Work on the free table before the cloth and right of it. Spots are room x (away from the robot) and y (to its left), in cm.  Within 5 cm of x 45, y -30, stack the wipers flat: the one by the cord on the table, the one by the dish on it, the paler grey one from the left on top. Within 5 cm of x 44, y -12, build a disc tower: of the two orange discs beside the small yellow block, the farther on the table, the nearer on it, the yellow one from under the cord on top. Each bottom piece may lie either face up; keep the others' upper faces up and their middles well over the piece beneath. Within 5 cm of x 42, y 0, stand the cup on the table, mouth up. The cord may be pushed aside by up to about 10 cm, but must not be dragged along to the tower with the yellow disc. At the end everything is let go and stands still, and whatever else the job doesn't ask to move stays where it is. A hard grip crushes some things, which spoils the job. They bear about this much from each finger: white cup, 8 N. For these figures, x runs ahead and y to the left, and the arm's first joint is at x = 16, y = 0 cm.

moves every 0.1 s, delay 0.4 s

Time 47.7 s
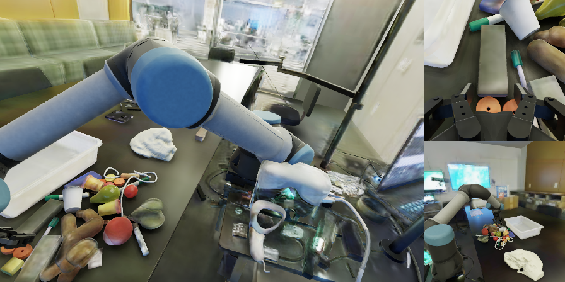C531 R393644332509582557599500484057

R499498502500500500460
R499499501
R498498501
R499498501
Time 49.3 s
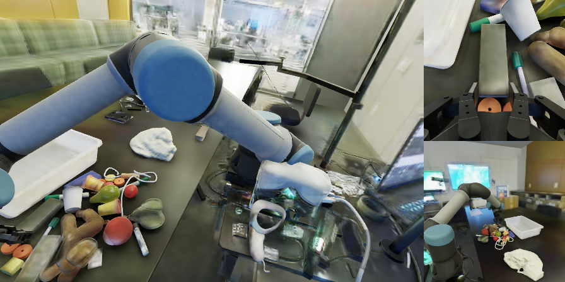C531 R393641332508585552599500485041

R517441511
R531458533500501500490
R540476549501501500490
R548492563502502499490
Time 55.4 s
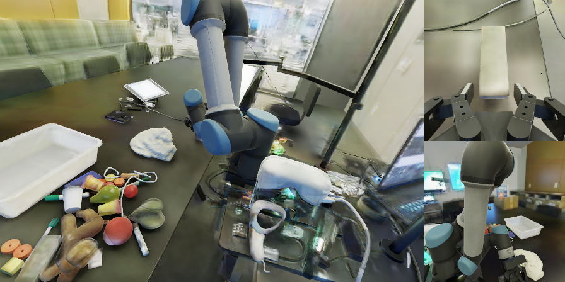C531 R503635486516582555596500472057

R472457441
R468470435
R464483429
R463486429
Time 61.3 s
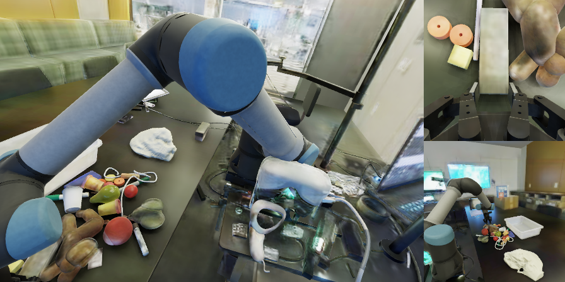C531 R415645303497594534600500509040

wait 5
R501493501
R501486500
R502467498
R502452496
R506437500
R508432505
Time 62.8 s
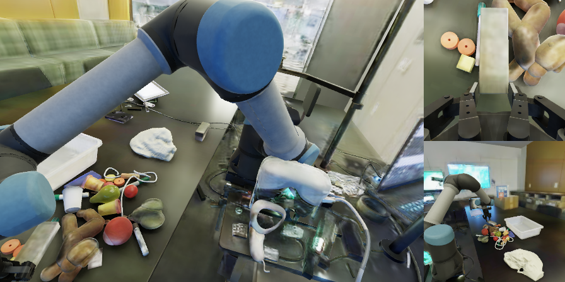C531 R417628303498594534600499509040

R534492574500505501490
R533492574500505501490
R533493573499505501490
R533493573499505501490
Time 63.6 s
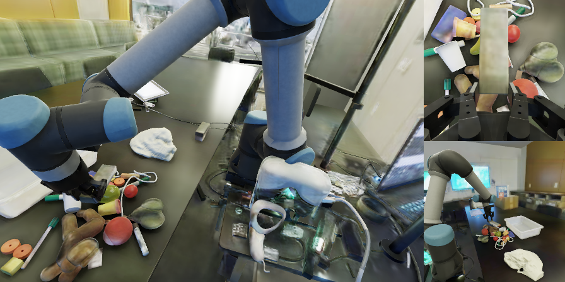C531 R438613346501594534600499499040

R533494573500505501490
R534494574500505501490
R534494574500505500490
R534494574500504500490
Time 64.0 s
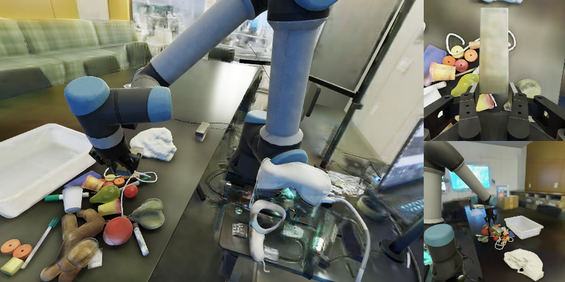C531 R450612373503594534600499493040

R534495574500505501490
R534495574500505501490
R534495574500505501490
R534495574500505500490
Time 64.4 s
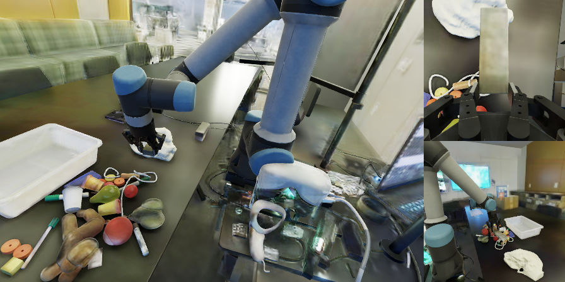C531 R462610400505594534599499487040

R533498574500506501490
R532501573500507501490
R529505571500505501490
R527508569
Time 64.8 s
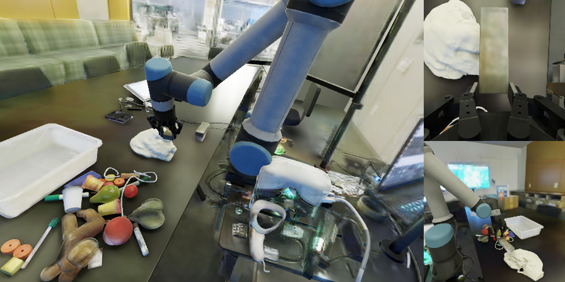C531 R474609427507594533598499481040

R525514568
R524518567
R520521561
R516521554
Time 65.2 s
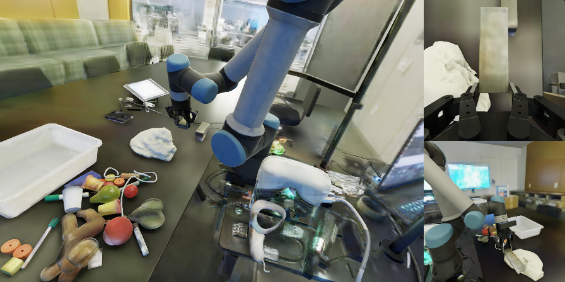C531 R485610453509594532597500474040

R510515539
R506510527
R502503513
R500501506
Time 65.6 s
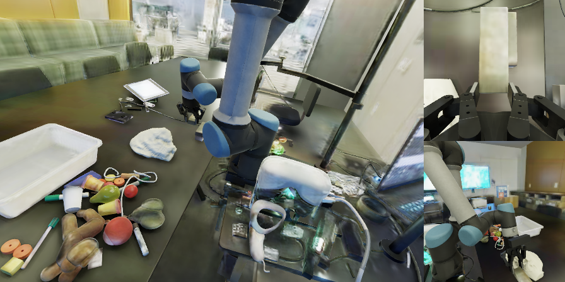C531 R493617477509594532597500474040

R499499502
R498498502
R499499502
R499498502
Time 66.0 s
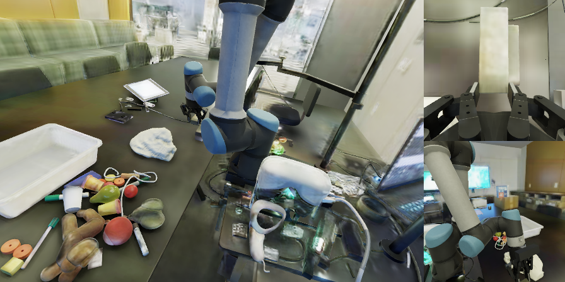C531 R495621485509594532597500474040

hold
hold
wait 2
R504504500
R509507500
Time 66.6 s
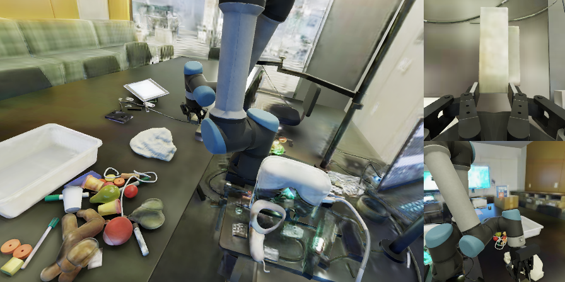C531 R495620486509594532597500474040

R518515499
R523519498
R520521497
R513517498
R506515498
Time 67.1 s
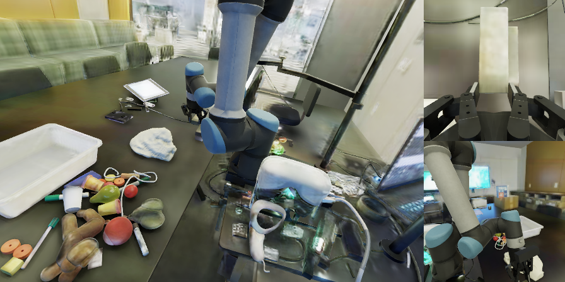C531 R497622486509594533597500474040

R504514498
R502509497499500500518
R502504498499500500518
R502501498499500500518
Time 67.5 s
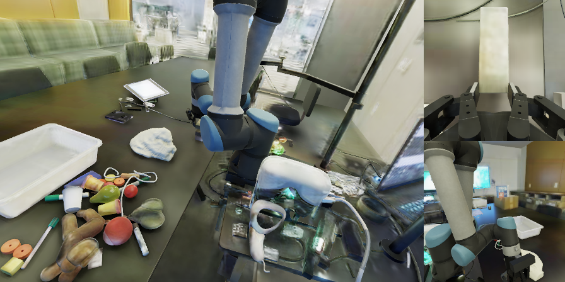C531 R502628486508594533597500474040

R502501498499500499514
R501501498
hold
hold
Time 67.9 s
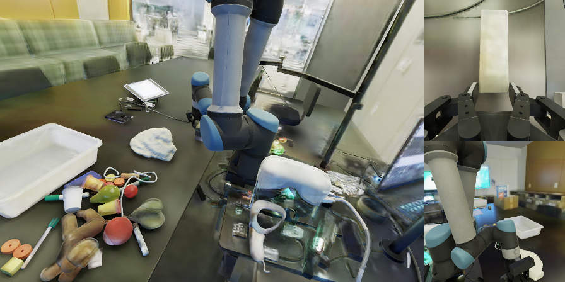C531 R503630486508594533597501474050

hold
R499494497
R499487495
R495469488
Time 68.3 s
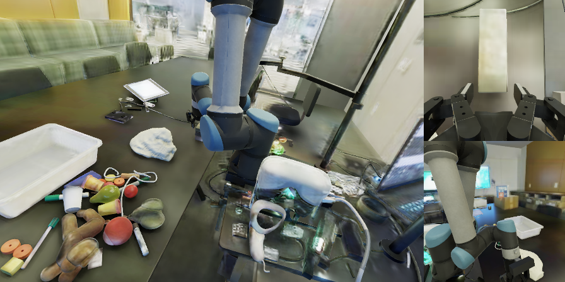C531 R503630485509594532597500474058

R493456482
R484448465501500500488
R477449453501500500488
R468466438501500501488
R464481433
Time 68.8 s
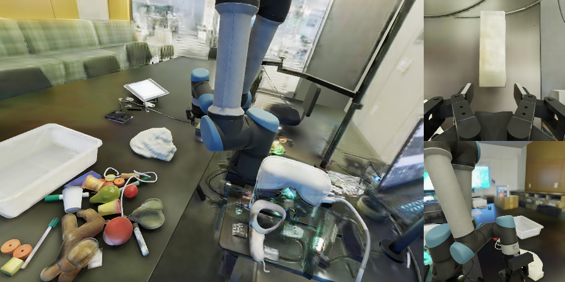C531 R502624483509594531597499474058

R460495429
R458497429
R456500432499509502500
R454501434498519504500
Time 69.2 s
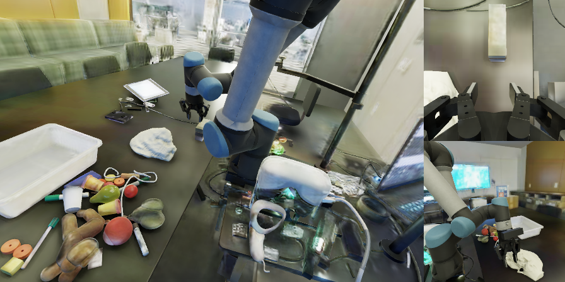C531 R494609465509594532597500474045

R451502436497526505500
R448503436497527505500
R447504436497527505500
R447504435497527506500
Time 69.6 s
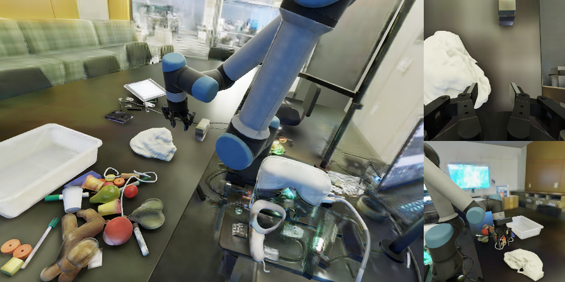C531 R480608439509595531595501468045

R447503435497526506500
R447504435497526506500
R446504435497526505500
R447505435497526505500
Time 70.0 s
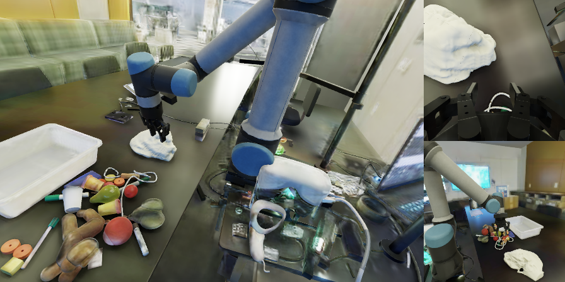C531 R462609416512596523578505438046

R447504435497526505500
R447504435497526506500
R447504434497526506500
R447505434497526505500
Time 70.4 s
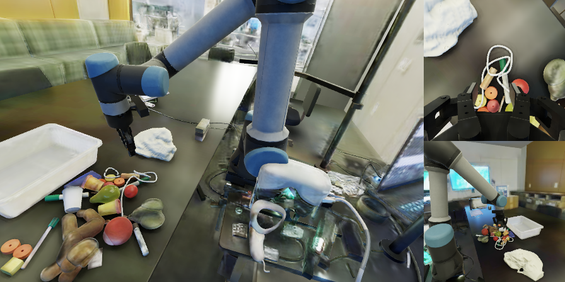C531 R443610392511598516553507416046

R448505435497526505500
R447505435497526505500
R452506441496529506500
R457508446496532506500
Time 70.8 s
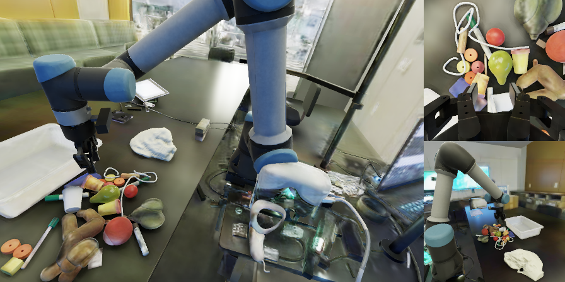C531 R424612369508599508523506403046

R464516454497522504500
R465522456499510502500
R470532462
R473537466
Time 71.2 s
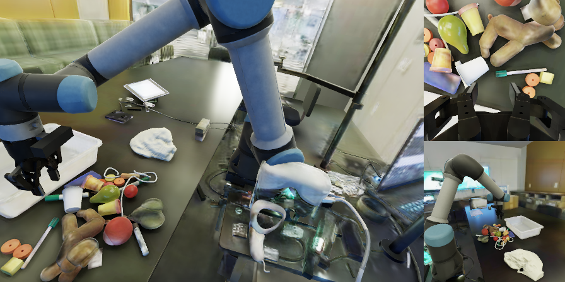C531 R406613346503600502487502401046

R483533477
R488524484
R496512493
R498506495
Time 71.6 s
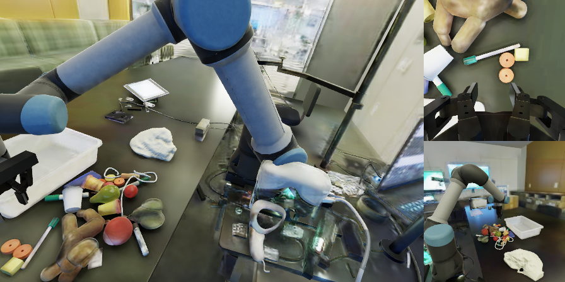C531 R394621331500600500473500404046

R500501498
R500501498
R500501498
R500501498
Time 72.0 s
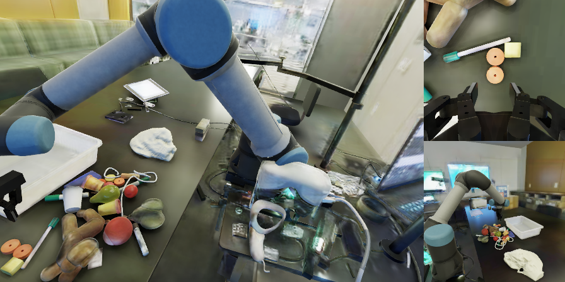C531 R390629327500600500473500404046

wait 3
R500508500
R501516500
R501529499
R502538499
R502538500
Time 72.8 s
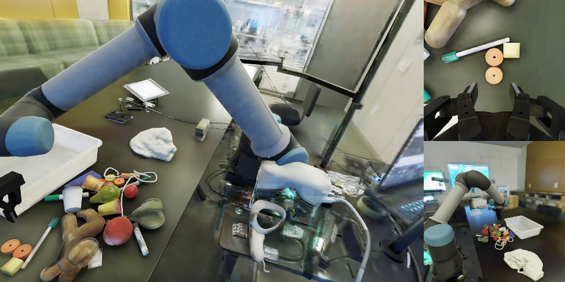C531 R390629326500600500473500404046

R503533501
R502521501
R502514501
R502506500500500500460
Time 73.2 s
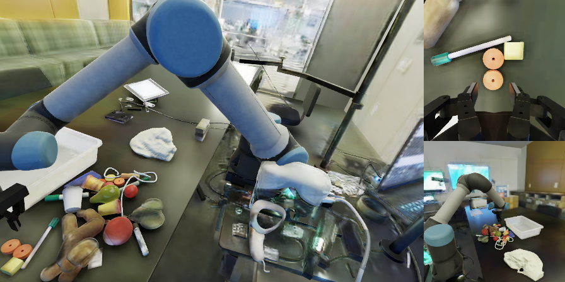C531 R390639326500600500473500404046

R501502500500500500460
R502501501500500500460
R502501501500500499467
R501501501500500500467
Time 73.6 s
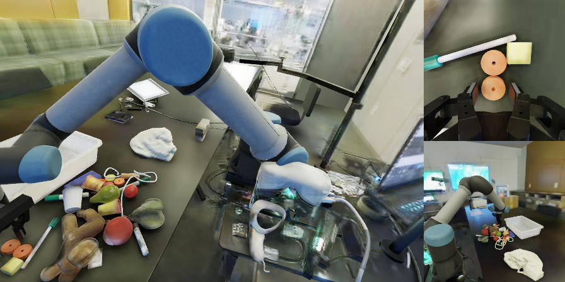C531 R390646326500600500473500404045

R501500501500500499467
hold
hold
hold
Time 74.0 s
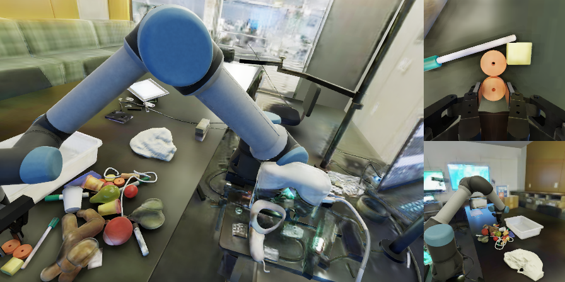C531 R390646325500600500473500404033

hold
R501494501
R502487500
R503468500
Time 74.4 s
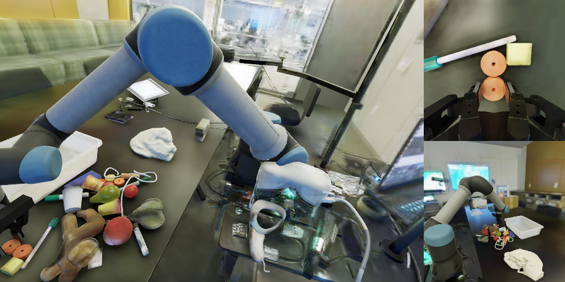C531 R391646325500600500473500404033

R503452499
R507438502
R511434504
R522440518
R529449531
R541468549
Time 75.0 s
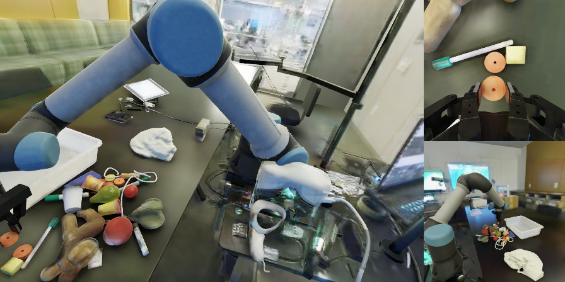C531 R392635326501600500473500404033

R545480556500499501490
R549490562
R548491563
R549492564500499501490
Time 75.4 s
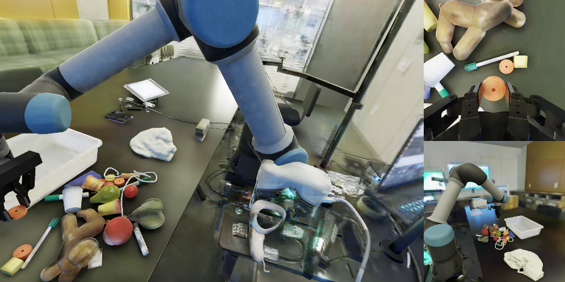C531 R400617334501600500474500404033

R549493563
R549493563
R549493563500499501490
R549493564
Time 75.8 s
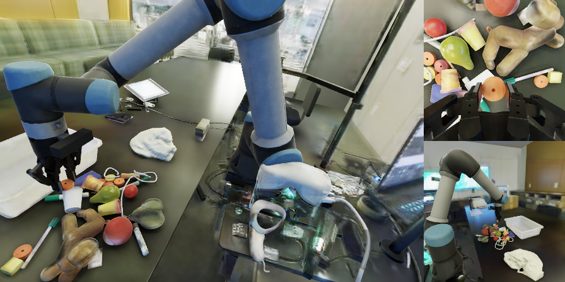C531 R418614356501600500475500403033

R549493564
R549493564500499501490
R549494563
R549494563
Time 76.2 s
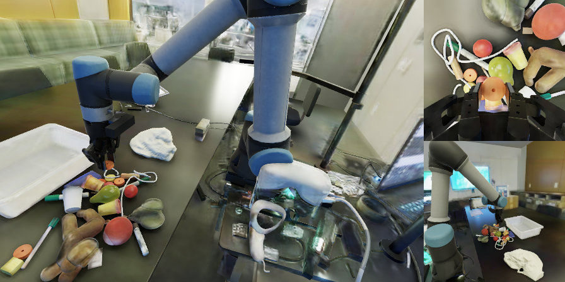C531 R436612379501600500476500403033

R549495563500499501490
R550494564
R550495563
R550495563500499501490
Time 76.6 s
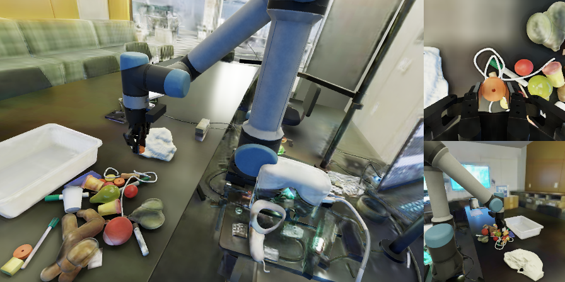C531 R454611402501600500477500403033

R550496563
R549503561501498500490
R548511558
R539533546
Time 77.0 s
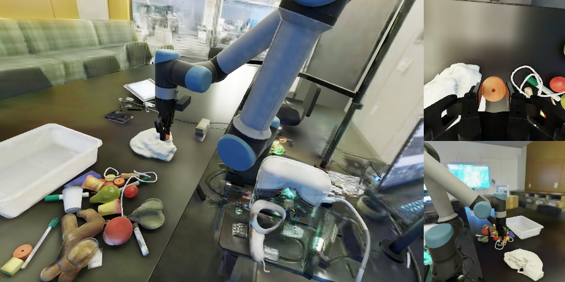C531 R472609425501600499478500402033

R531548537
R519558521
R513555514
R507541506
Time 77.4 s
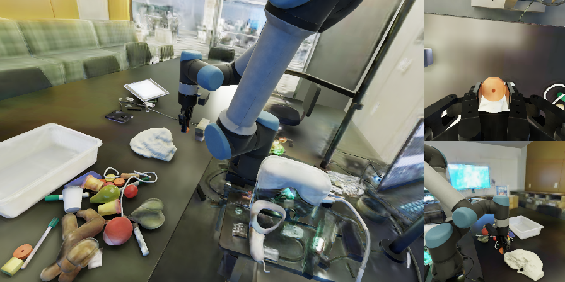C531 R489612447500600500480500402033

R505527504
R502510502
R501504501
hold
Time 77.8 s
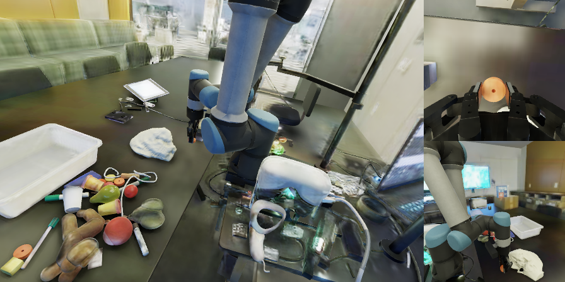C531 R496631455500600500480500402033

hold
R500507501
R499513501
R500519501
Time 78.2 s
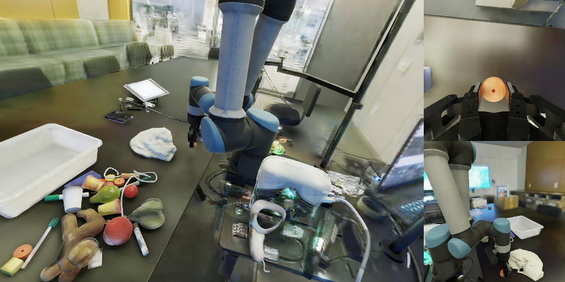C531 R497636455501600500480500402033

R500519501
R500517500
R499514499
R499507499500500501514
R500503499500500501509
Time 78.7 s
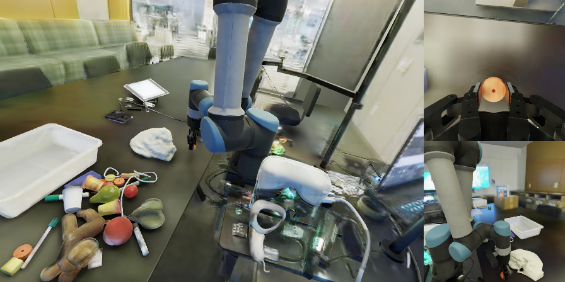C531 R497640456500600500480500402033

R500499500500500500509
R500499501500500500506
hold
hold
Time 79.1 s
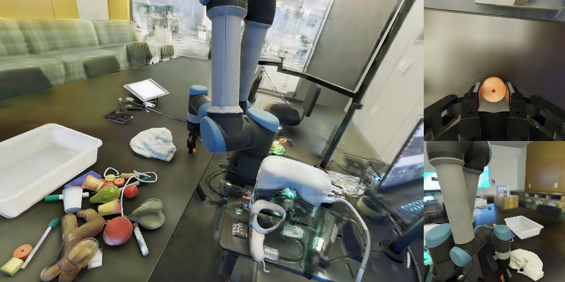C531 R497645456500600500480500402034

hold
hold
R499493500
R499486500
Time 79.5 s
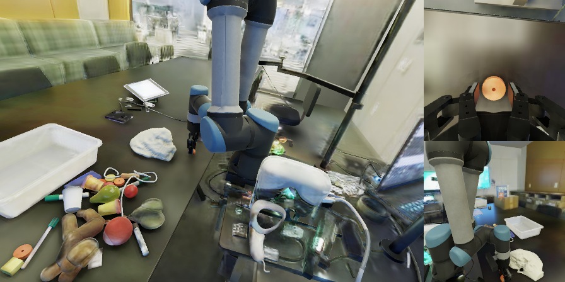C531 R497645456500600500480500402042

R499468500
R499454499
R496435496
R493427492
R478436474501501500500
